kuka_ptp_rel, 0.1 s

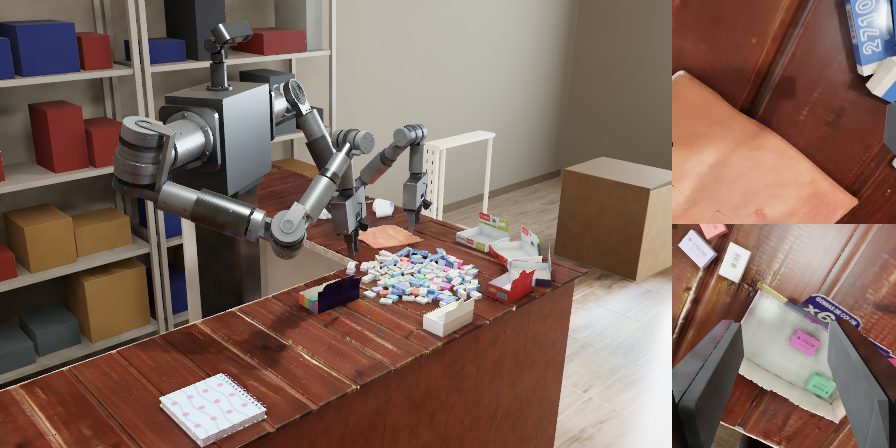R joints 163 -101 -134 -78 48 127 64, 394 -34 151, 11 1 -99, 1 -100 -1, 32. L joints -116 -88 105 -110 -13 135 -22, 454 411 79, 0 -2 -100, -1 -100 2, 80. Camera 934 -1681 858, -32 88 -34, 94 34 0

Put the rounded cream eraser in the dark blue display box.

R: PTP_REL {A1 -1.23, A2 -1.40, A3 1.85, A4 5.20, A5 -5.28, A6 -2.89, A7 -5.31}
R: GRIP(29.6)
